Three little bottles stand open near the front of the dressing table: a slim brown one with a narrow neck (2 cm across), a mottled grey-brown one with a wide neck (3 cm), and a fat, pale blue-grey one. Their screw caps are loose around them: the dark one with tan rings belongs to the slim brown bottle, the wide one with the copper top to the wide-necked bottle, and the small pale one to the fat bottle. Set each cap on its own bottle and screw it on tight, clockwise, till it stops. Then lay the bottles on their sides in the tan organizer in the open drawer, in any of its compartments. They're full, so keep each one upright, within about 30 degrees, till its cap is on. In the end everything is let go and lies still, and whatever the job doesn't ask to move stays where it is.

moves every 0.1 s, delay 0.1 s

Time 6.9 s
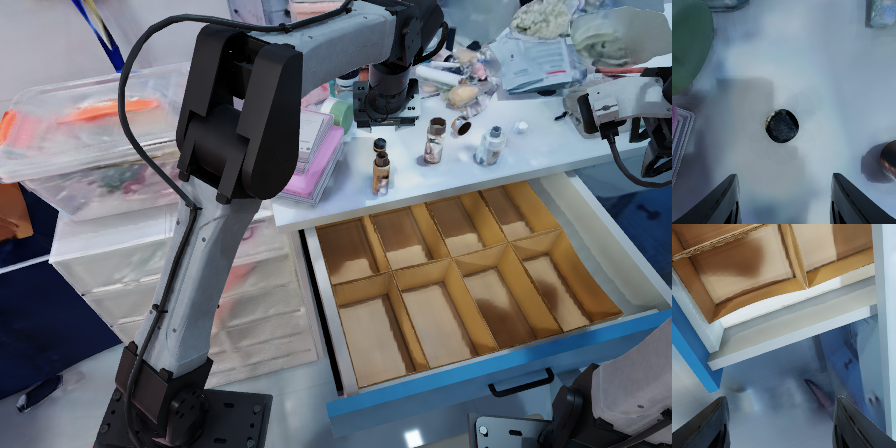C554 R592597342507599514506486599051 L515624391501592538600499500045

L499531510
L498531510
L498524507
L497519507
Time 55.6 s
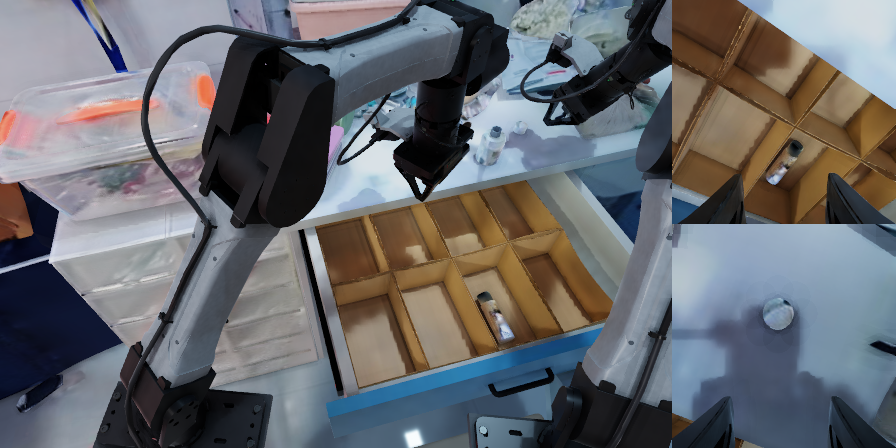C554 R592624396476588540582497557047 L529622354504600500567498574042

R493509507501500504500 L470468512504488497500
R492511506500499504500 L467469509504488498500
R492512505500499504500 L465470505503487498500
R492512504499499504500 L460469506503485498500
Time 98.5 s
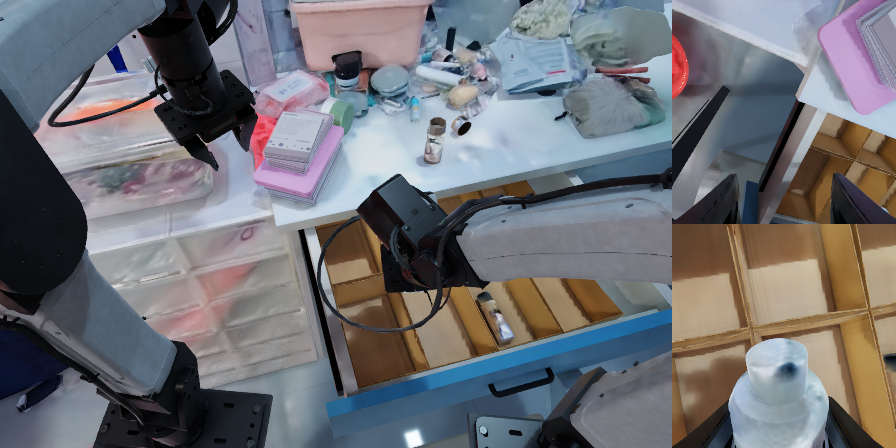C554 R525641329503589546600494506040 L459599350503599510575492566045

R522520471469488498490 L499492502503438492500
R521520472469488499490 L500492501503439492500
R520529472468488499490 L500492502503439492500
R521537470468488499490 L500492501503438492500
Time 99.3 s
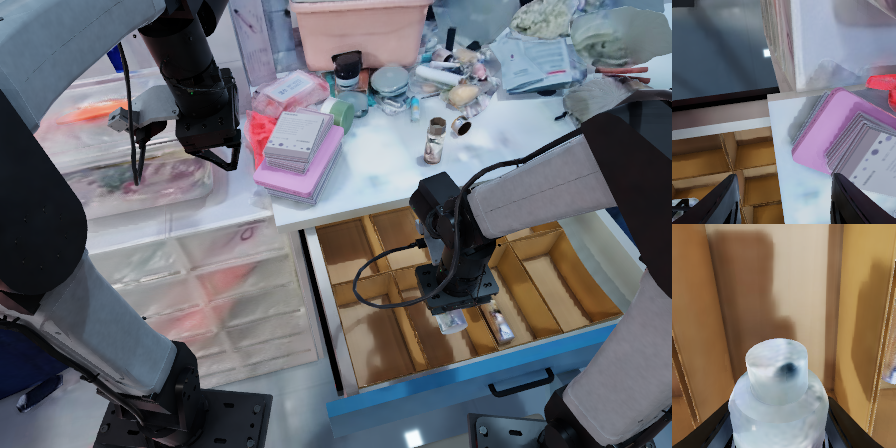C554 R537657320501600503598499521040 L459599351503599511484489598045

R501535490495497501490 L500492500504496499500
R502535490495498500490 L500492500504498500500
R503531489494499500490 L500492500504499500500
R502526490495499500490 L500492500504499500500
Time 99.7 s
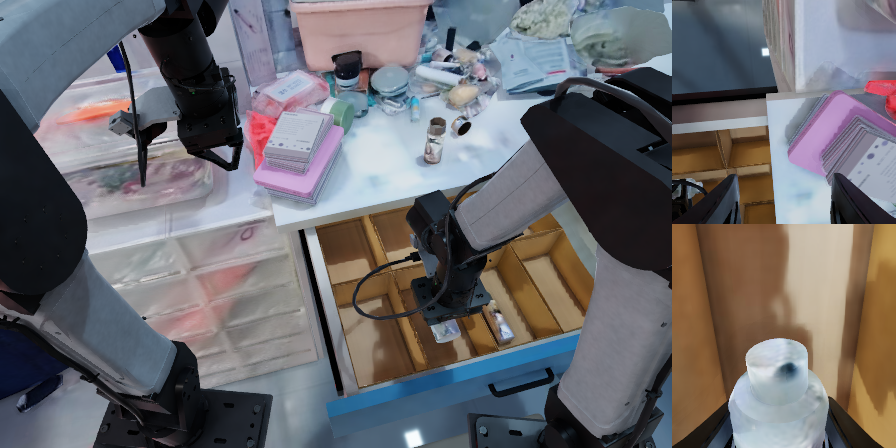C554 R536666320500600502597500524040 L459599351503599511479490597045

R503522489495499500490 L500492500504499500500
R504520487494499499490 L500492500504499500500
R505519485493499499490 L500492500504499500500
R505519484492499499490 L500492500504500500500
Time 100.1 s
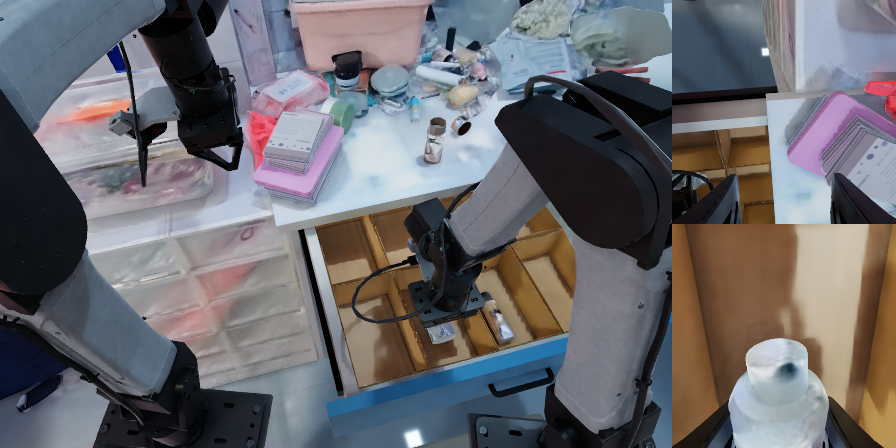C554 R535671322499600504597500524040 L459599351503599511479490597045

R506519483492499498490 L500492500504500500500
R506519483492499498490 L500492500504500500500
R506516484492499498490 L500492500504500500500
R505513484493499499490 L500492500504500500500
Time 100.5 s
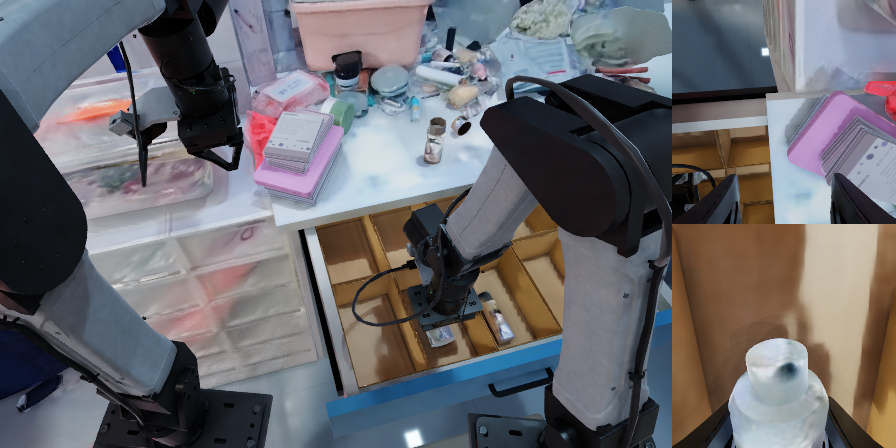C554 R535674322499600504597500524040 L459599351503599511479489597045

R505510484493499499490 L500493500504500500500
R505509484493499499490 L499495500503500500500
R506509482492499498490
R507509481491499498490
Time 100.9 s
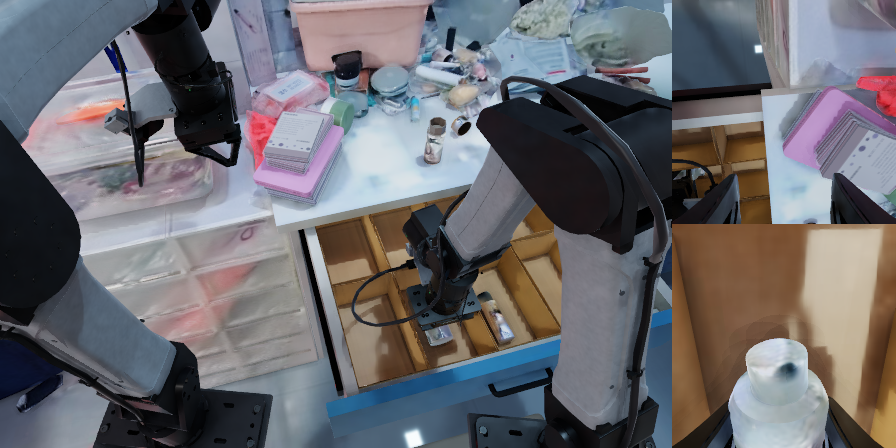C554 R535675322498600505597500524040 L459596351503599515479486597045

R507509480491499498490
R507509480491499498490
R507509480491499498490
R507509480491499498490
R507509480491499498490
R507508482492499498490
R505505486494500498490
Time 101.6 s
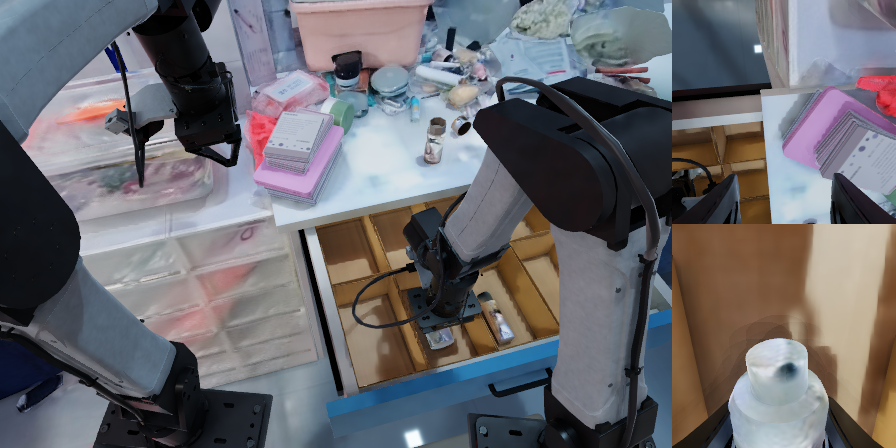C554 R535676320499600502597501525040 L459597352503599515479486597045

R503503491496500499490
R502501494
R502501495
R502501495
R502501496
R502501496
R502501496
R502501496
R502501496
R502501496
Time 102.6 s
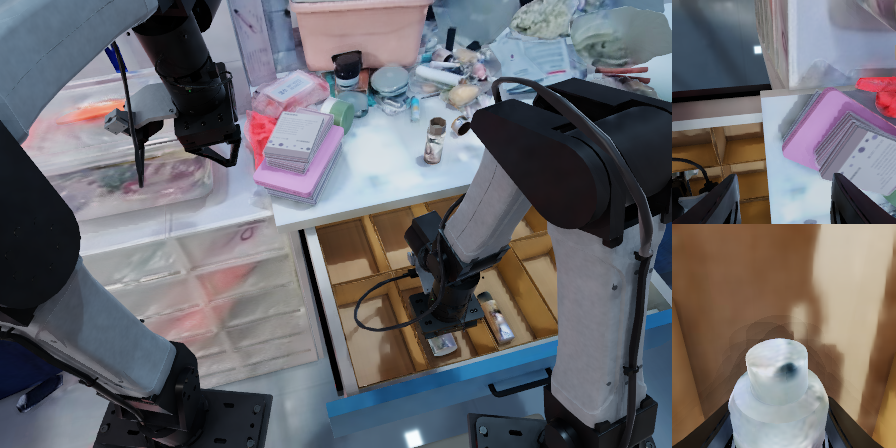C554 R536677318499600499597501525040 L459597352503599515479486597045

R501501497
R501501498
hold
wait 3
R500500499500500500514
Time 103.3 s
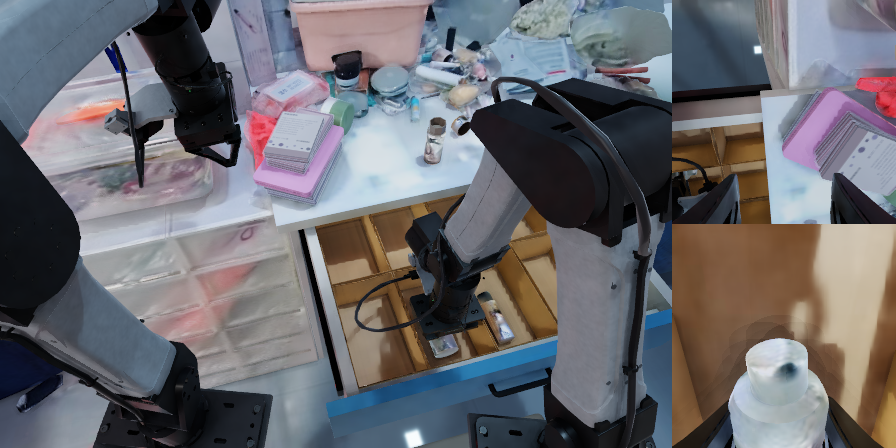C554 R537677318500600498597501525040 L459597352503599515479486597046

R500500499500500500514
R500500499500500500511
hold
hold
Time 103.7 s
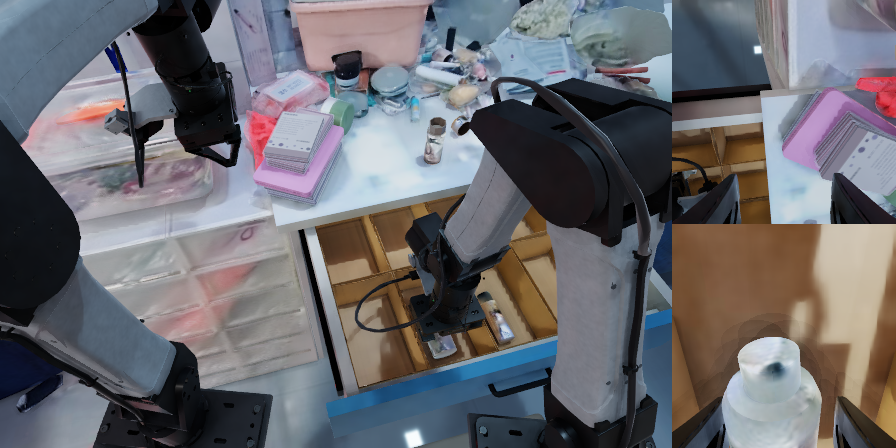C554 R537677318500600498597501525052 L459597352503599515479486597046

hold
R500476500
R499452501
R499430502
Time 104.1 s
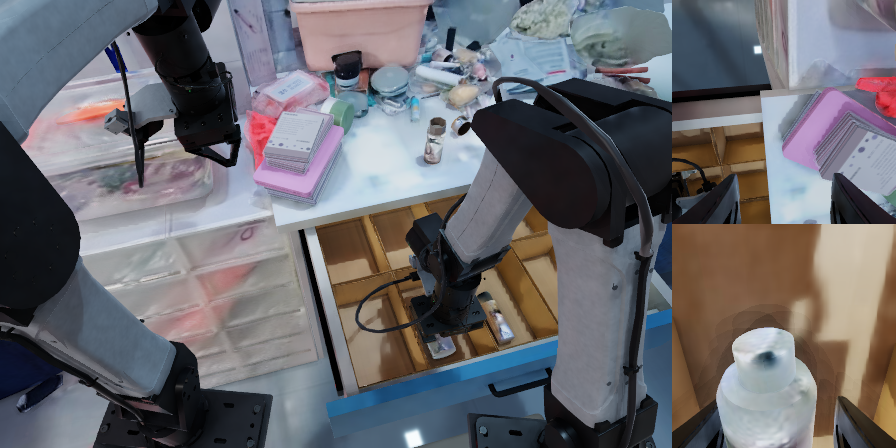C554 R537675317500600496597501525052 L459597352503599515479486597046

R500421503
R506423499500499500500
R513426494499498499500
R520427492500497499500
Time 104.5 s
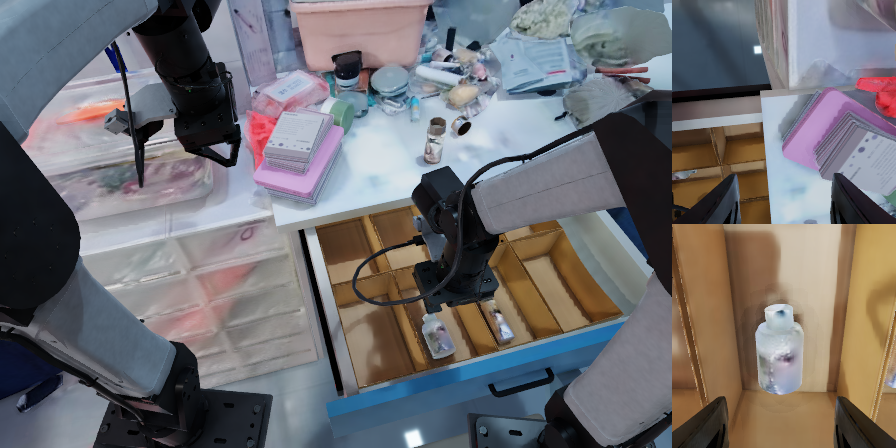C554 R536651320497600503597502525052 L459597352503599515479486597046

R523426493502496499500
R524428504504494500500
R524430514505493500500
R523440530506492501500
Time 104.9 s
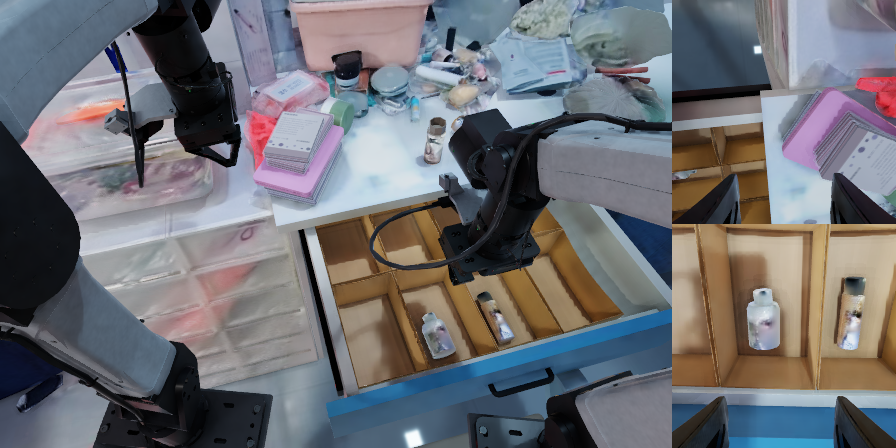C554 R543629322496600508597501526052 L459597352503599515479486597046

R520448541507491502500
R515463544507491502500
R510475544506491502500
R507482542506491502500
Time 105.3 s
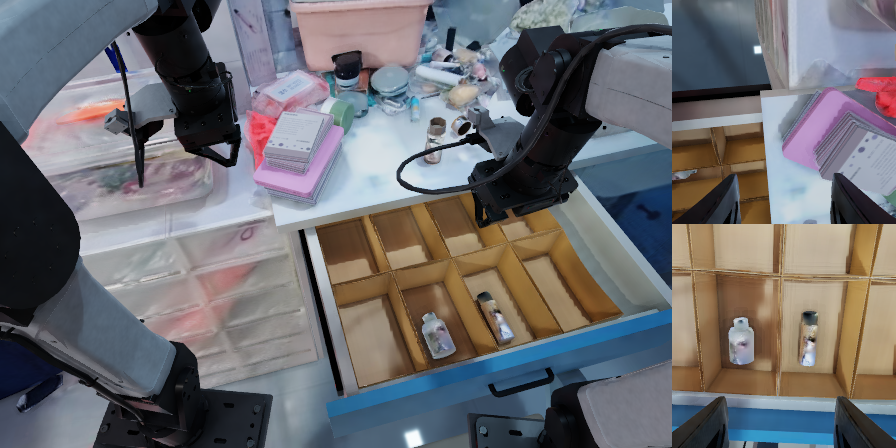C554 R550614335495599514595501530052 L459597352503599515479486597046

R504485532506493502500
R503486536507494502500
R503487541508495502500
R504487550509495502500
